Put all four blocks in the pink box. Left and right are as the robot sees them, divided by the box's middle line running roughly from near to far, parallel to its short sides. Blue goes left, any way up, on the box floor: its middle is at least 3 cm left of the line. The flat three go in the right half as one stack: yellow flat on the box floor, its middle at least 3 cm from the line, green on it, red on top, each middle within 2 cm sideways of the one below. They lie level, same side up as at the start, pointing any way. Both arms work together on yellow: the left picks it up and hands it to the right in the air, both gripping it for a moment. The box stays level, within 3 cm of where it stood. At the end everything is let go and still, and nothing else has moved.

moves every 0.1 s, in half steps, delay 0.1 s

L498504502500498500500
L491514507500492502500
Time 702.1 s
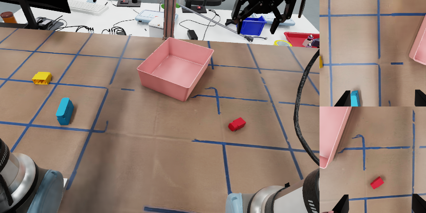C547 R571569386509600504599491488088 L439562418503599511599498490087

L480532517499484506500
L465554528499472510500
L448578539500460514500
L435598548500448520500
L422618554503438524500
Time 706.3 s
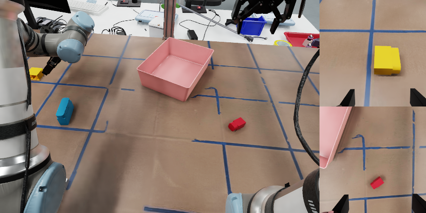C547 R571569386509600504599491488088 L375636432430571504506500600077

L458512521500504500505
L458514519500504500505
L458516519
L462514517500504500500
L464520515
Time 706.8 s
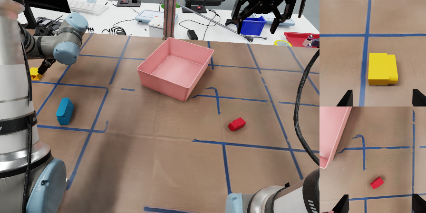C547 R571569386509600504599491488088 L369638434430571506508500600082

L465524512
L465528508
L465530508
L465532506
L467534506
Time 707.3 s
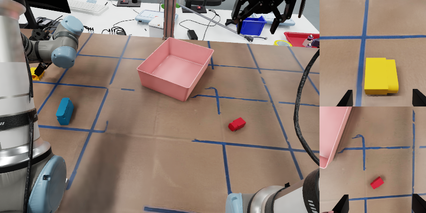C547 R571569386509600504599491488088 L363642436430571506509500600082

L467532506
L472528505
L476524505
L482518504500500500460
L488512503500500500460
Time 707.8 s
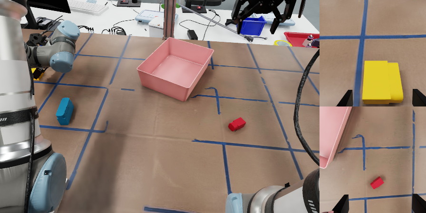C547 R571569386509600504599491488088 L359647436430571506509500600082

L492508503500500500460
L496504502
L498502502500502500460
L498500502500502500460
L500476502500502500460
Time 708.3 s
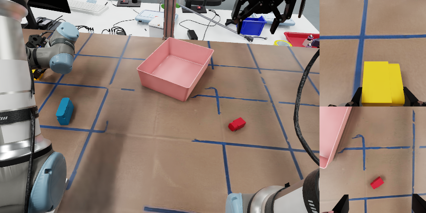C547 R571569386509600504599491488088 L358648436429571506510501600056

L502452502500504498460
L530418514500512498490
L558388529500520496490
L588372544500528496490
L609364553500532496490
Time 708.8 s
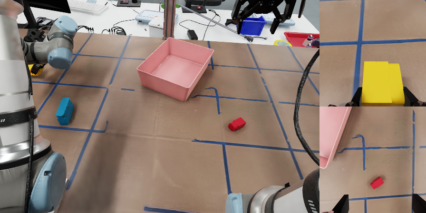C547 R571569386509600504599491488088 L360640438430571509514501599056

L588392544500526496490
L596392547500526496490
L601388550500528496490
L605386552500528496490
L607386553500530496490
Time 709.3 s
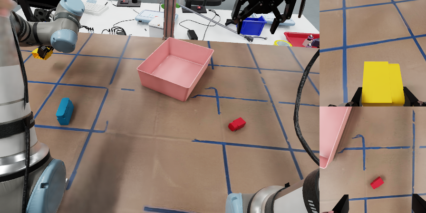C547 R571569386509600504599491488088 L376621446435573520530501595056

L582412540500522496490
L556438527500516498490
L532462514500508498490
L517478506
L508488503
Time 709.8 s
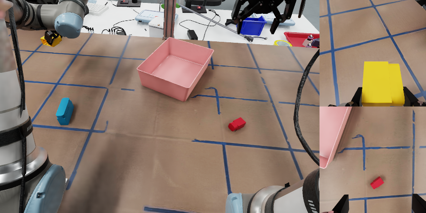C547 R571569386509600504599491488088 L386612451438574525538501592056

L506492501
L504494501
L502496500
hold
hold
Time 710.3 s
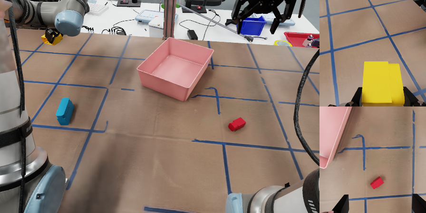C547 R571569386509600504599491488088 L387610451438574526539501592056

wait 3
L519504508500506500490
L576510527500522498490
L668518552500548496490
L775528573497576494490
L745524562498568496490
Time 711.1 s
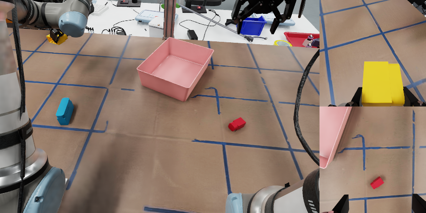C547 R571569386509600503599491488088 L395611454441575531546500589056

L828528558498588496490
L752520537500568498490
L838524525500590498490
L763518512502570498490
L849520489502592500490
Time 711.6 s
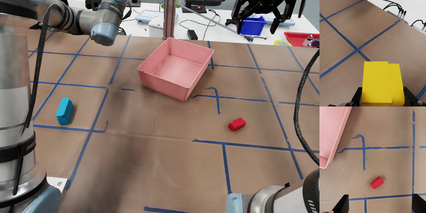C547 R571569386509600503599491488088 L443615462462576553581499559056

L772516485502570500490
L703512483502552500490
L767514455504568501490
L707510462504554501490
L789512428508576503490
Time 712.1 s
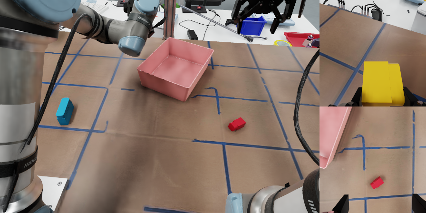C547 R571569386509600503599491488088 L482617459483575564596499528056

L726510438506560501490
L767510411508570503490
L699508427506554501490
L707506416508556501490
L672506424506546501490
